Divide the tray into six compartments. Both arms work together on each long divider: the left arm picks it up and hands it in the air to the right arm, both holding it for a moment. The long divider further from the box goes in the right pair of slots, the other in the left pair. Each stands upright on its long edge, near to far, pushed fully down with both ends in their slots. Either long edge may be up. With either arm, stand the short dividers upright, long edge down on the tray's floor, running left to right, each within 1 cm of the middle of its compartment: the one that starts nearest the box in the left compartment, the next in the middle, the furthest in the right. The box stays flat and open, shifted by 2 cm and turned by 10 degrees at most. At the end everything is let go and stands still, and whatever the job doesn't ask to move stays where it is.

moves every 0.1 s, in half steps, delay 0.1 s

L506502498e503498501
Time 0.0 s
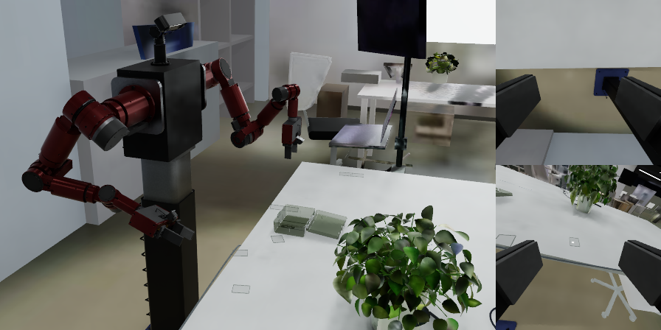C521 R457690594587535466476471407077e332661643 L546694794498600501465500406078e505671812

L524506496499500496500e507494508
L544510493498502494500e514490516
L563516493499502492500e521484522
L579522496498500488500e524480527
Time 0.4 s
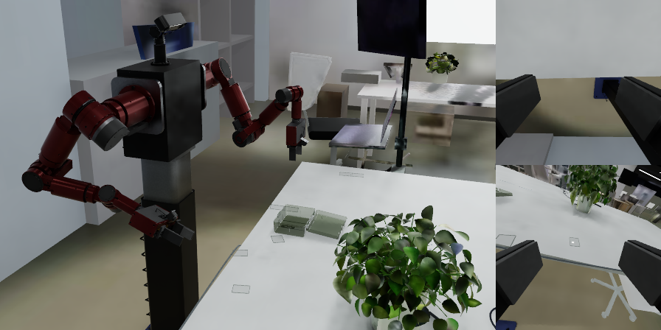C521 R457690594587535466476471407077e332661643 L555697792503600499464500407078e508669815

L592526502497498486500e526476533
L599528510497496486500e532470536
L603528521497494486500e532466537
L606526530495492487500e531464540
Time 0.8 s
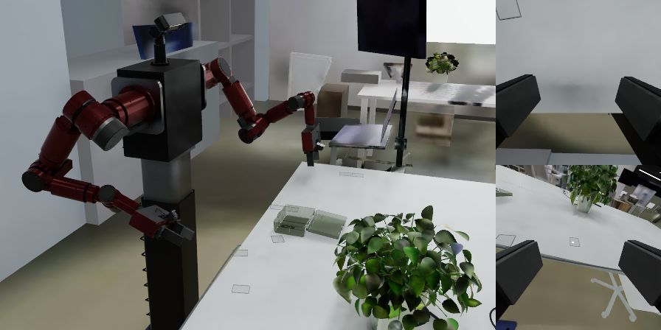C521 R457690594587535466476471407077e332661643 L577703793514599495467500406078e513663823

L602524543497492484500e528462539
L598520555497490484500e522464539
L589514560497488484500e521466535
L579508561497488486500e517468530
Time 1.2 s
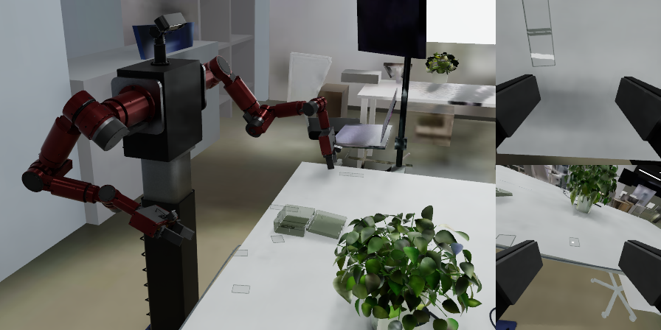C521 R457690594587535466476471407077e332661643 L596708801524597493473499404078e518657830

L564506556498490488500e513472525
L546500547499492490500e509480520
L523500530500494494500e504490511
L508498512e501496504
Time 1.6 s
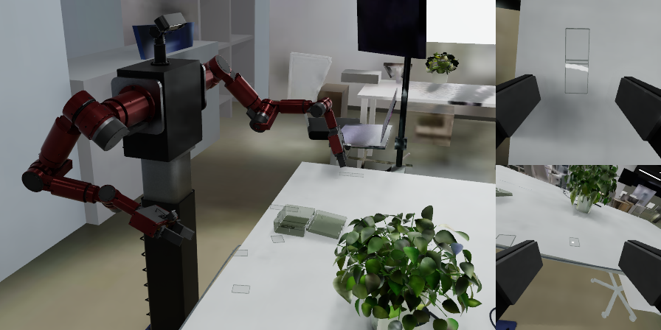C521 R457690594587535466476471407077e332661643 L608709811533594493479500402078e520652834

hold
hold
hold
hold
L504506499500500500475
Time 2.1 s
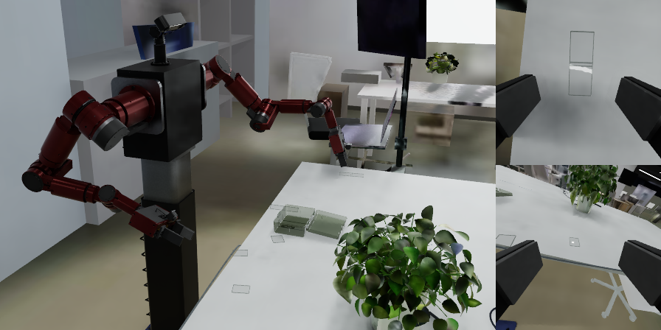C521 R457690594587535466476471407077e332661643 L609709812533594493480500402078e521652835

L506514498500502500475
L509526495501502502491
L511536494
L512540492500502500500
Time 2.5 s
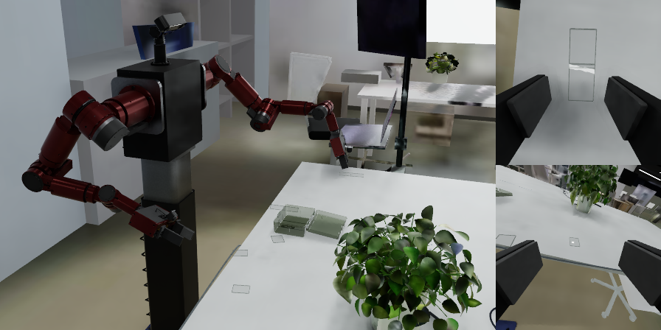C521 R457690594587535466476471407077e332661643 L611714811533594493480500402055e522651833

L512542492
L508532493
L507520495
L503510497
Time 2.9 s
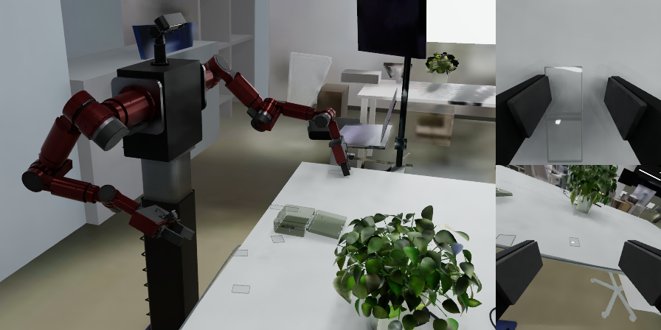C521 R457690594587535466476471407077e332661643 L613721810533594493479500402054e523650829

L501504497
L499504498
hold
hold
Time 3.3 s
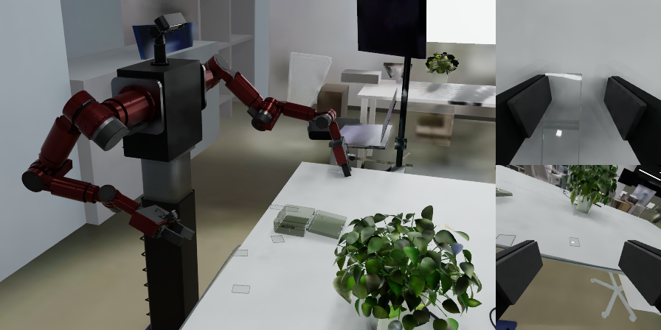C521 R457690594587535466476471407077e332661643 L613721810534594493479500402054e523649828

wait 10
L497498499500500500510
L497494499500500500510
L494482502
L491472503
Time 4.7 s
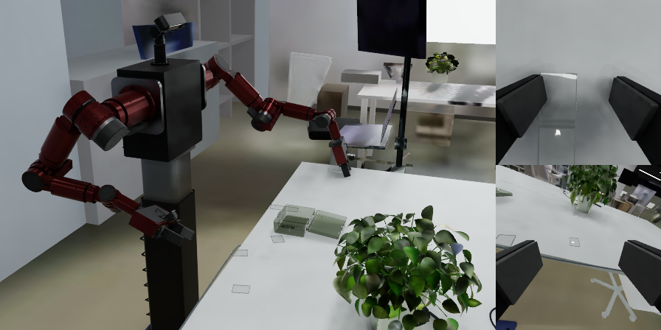C521 R457690594587535466476471407077e332661643 L612720810533594493479500402064e523650830

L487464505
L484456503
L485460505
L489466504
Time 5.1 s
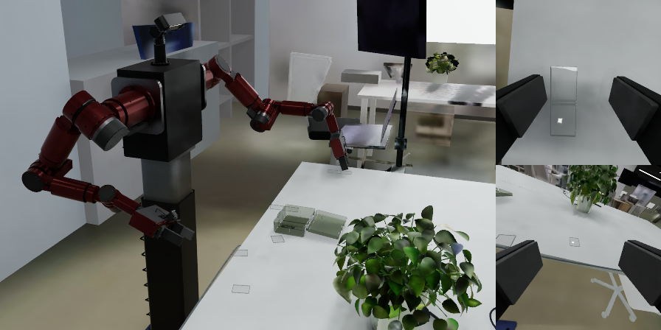C521 R457690594587535466476471407077e332661643 L609712810533594493479500402064e521651833

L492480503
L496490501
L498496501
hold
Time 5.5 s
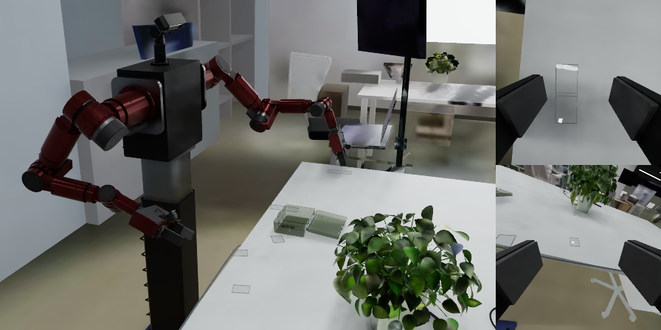C521 R457690594587535466476471407077e332661643 L608708811533594493478500402064e520652835

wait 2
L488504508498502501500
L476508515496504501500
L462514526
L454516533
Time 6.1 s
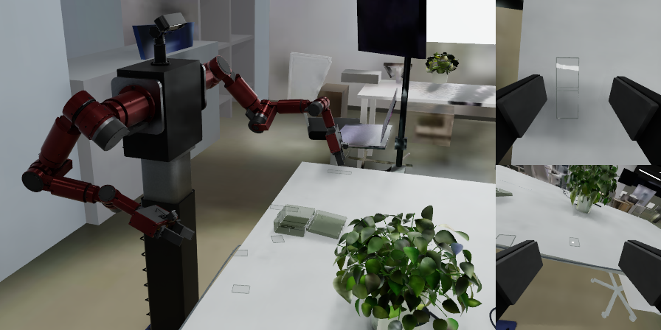C521 R457690594587535466476471407077e332661643 L603709814533594491477498403064e517655839

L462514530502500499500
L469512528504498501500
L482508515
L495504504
